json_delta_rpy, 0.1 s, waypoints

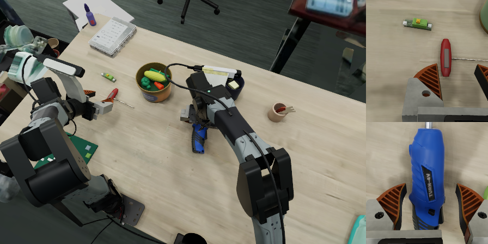R 366 90 31, 20 8 -98, 28 -96 -2, 80. L 285 458 72, 74 -1 -68, -1 -100 1, 60. Camera 4 10 796, 40 17 -90, 41 -91 1

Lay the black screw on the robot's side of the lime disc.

{"right": {"position": {"x": -5.0, "y": -13.2, "z": 70.0}, "rotation": {"roll": -0.9, "pitch": -1.5, "yaw": -1.2}}, "left": {"position": {"x": -0.7, "y": 0.2, "z": 0.4}, "rotation": {"roll": 0.5, "pitch": -0.1, "yaw": 0.4}}}
